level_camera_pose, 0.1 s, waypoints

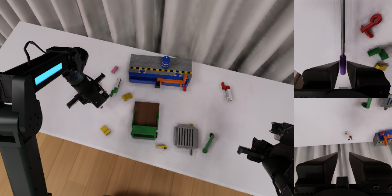R 326 567 101, 12 73 67, -96 -8 27, 21. L -200 714 288, 23 95 -19, 69 -2 73, 12. Camera 763, 0 92 39, 100 0 0
R581642275512573567404492527021 L450679322523595481569498573012

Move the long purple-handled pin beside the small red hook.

R584640275518570569405495530022 L447682322521596480570500571000
